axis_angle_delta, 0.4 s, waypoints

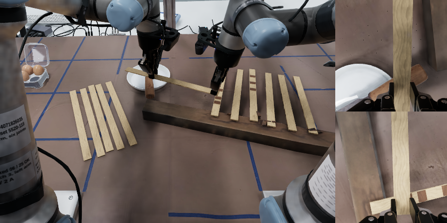R 427 -145 114, 5 13 -99, 91 -42 -1, 23. L 523 64 110, 0 0 -100, -91 42 0, 23. Camera -149 -14 601, 70 3 -71, 2 -100 -3

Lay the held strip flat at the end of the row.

right position: 1.3 -1.0 3.7; rotation: -0.11 0.17 -0.98 9.0; gripper: 4.6
left position: -0.3 1.4 -0.1; rotation: -0.02 -0.05 -1.00 0.6; gripper: 0.0
